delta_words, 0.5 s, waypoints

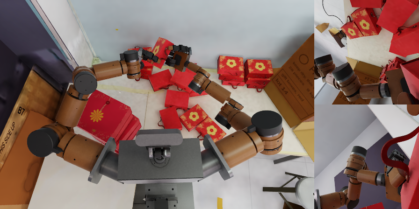R 32 1122 891, -73 -68 -13, 69 -70 -20, 113, tips -86 -55 162, -158 -182 132, -131 -204 138, -37 -90 43, -19 -109 34. L -41 1170 830, 92 39 -7, -35 87 35, 101, tips -85 44 167, -150 176 139, -118 191 144, -37 90 42, -19 109 35. Camera 1569, -2 92 40, 100 2 0

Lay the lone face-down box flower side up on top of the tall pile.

R right 10 near 6 tipaway 0 open 37t493508505i476477485m471473475r500500500l500500500 L right 0 tipaway 0 close 4t502500500i500500500m500500500r500500500l500500500
